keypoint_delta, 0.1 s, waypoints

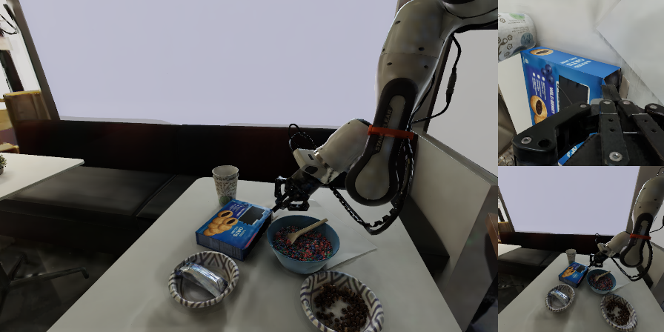R 76 408 627, -61 77 18, 68 62 -39, 2. Camera 466, -1 39 92, 100 2 0

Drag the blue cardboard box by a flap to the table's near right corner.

R504503499505505498499499501
